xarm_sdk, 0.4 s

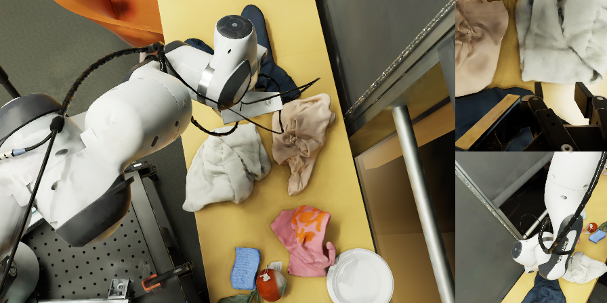R 612 195 134, -3 -25 -97, -100 6 1, 40. Camera 480 -92 1316, 6 17 -98, 94 -33 0
arm.set_servo_cartesian([612.0, 194.6, 133.8, 179.4, -14.8, -93.4])
arm.set_gripper_position(384)

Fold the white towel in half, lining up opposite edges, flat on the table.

arm.set_servo_cartesian([644.1, 205.0, 111.6, 177.8, -15.7, -86.9])
arm.set_gripper_position(379)
